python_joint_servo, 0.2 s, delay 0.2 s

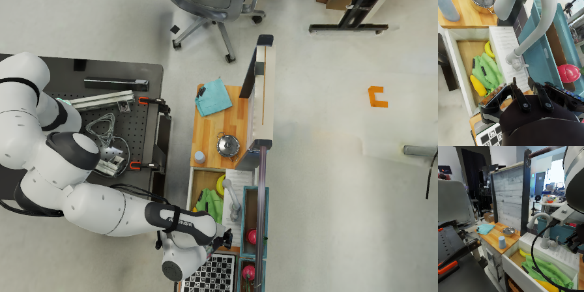R joints -47 65 18 -82 33 148 33, 650 -328 110, 43 35 -84, 90 -27 35, 38. Camera 620 -272 1318, -2 22 -98, 99 10 0
arm.servo_j([-0.826, 1.135, 0.310, -1.425, 0.577, 2.590, 0.578])
arm.gripper.move(0.038)

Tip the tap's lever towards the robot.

arm.servo_j([-0.884, 1.218, 0.416, -1.405, 0.671, 2.668, 0.517])
